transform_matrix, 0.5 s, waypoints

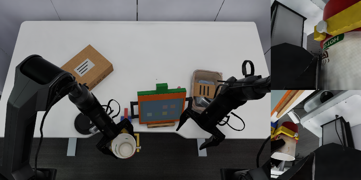R 141 -181 139, -43 41 -80, -63 -77 -6, 90. L 118 51 61, -51 -50 -70, 70 -71 -1, 83. Camera 10 -2 857, 39 2 -92, 1 -100 -1
right matrix: 0.646 -0.631 -0.430 0.141 -0.483 -0.774 0.410 -0.181 -0.591 -0.057 -0.805 0.139; gripper: 0.090
left matrix: 0.491 0.705 -0.512 0.118 0.494 -0.709 -0.503 0.051 -0.718 -0.006 -0.696 0.061; gripper: 0.083

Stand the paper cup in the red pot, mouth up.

right matrix: 0.646 -0.631 -0.429 0.141 -0.484 -0.774 0.410 -0.181 -0.591 -0.057 -0.805 0.139
left matrix: 0.490 0.706 -0.511 0.118 0.495 -0.708 -0.504 0.051 -0.718 -0.006 -0.696 0.061; gripper: 0.100
